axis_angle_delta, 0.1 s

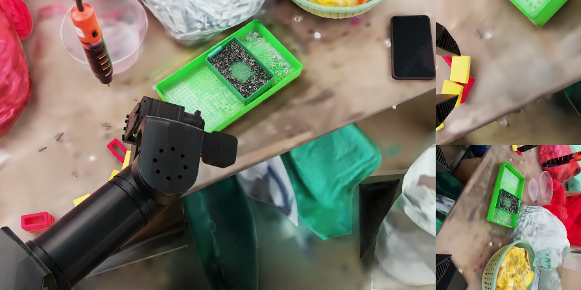R 263 -438 234, 75 32 -58, 38 -93 -1, 94. L 506 10 46, 23 26 -94, -76 65 0, 49. Camera 172 54 986, 28 -19 -94, -55 -84 0

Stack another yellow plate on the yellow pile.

left position: 0.4 -1.0 -0.4; rotation: 0.55 -0.29 -0.78 5.5; gripper: 4.9
